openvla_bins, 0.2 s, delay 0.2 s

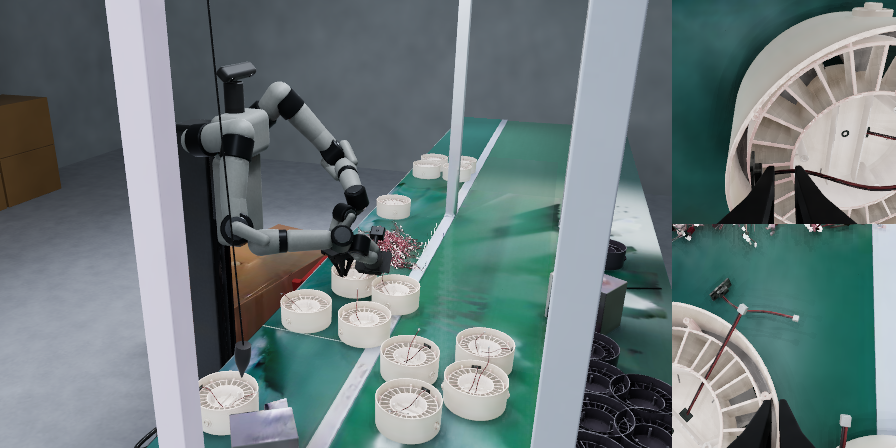R 123 144 1877, 16 43 89, 97 9 -21, 4. L 21 150 1863, 10 91 40, 82 -31 49, 10. Camera 845, 0 -94 -34

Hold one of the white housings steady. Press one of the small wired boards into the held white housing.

128 128 128 128 128 128 0 126 128 127 127 128 128 28
